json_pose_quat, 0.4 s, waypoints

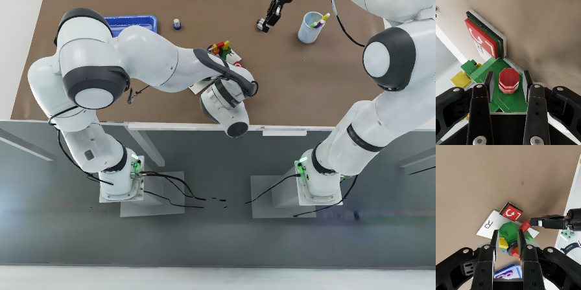R 447 -166 194, -27 33 -91, -94 14 33, 29. L 317 -19 41, 85 11 -51, -49 52 -70, 39. Camera -281 14 1001, 31 -1 -95, 1 -100 1
{"right": {"position": [0.447, -0.166, 0.194], "rotation": [0.000, 0.621, -0.754, -0.216], "gripper": 0.029}, "left": {"position": [0.317, -0.019, 0.041], "rotation": [0.454, -0.446, 0.745, -0.198], "gripper": 0.039}}

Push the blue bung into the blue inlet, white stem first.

{"right": {"position": [0.447, -0.165, 0.194]}, "left": {"position": [0.326, 0.011, 0.110], "rotation": [0.395, -0.501, 0.747, -0.185], "gripper": 0.049}}
